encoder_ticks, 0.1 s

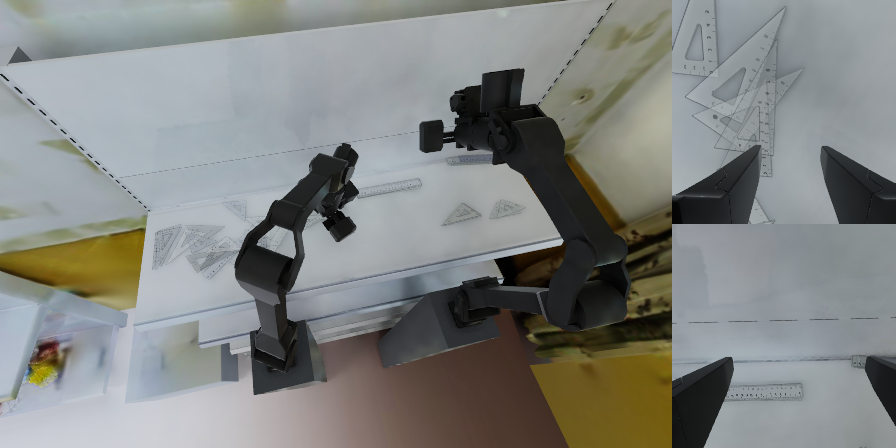R joints 0 71 75 -43 1 1, 362 -239 279, 77 -1 -63, -2 -100 0, 86. L joints -33 105 78 -58 -11 33, 316 70 67, 18 11 -98, -89 -40 -21, 37. Camera -85 118 754, 47 -10 -87, -21 -98 0
2043,2856,2899,1561,2054,2057,86,1671,3244,2936,1392,1924,2425,37

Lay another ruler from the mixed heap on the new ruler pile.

2043,2856,2899,1561,2054,2057,86,1776,3128,2803,1384,1962,2431,38
